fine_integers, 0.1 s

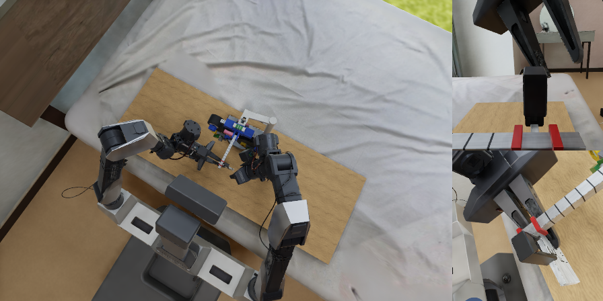R 277 -46 316, -30 51 -80, 79 -34 -51, 25. L 292 10 262, 5 -96 -27, -100 -5 -3, 5. Camera 148 -81 1229, 20 11 -97, 49 -87 0
27677,-4628,31622,-21581,-12682,-24,2470,29176,1020,26175,14349,-14046,11256,490

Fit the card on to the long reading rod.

27680,-4627,31634,-21596,-12681,-43,2391,29132,1626,26055,14356,-13989,11383,0
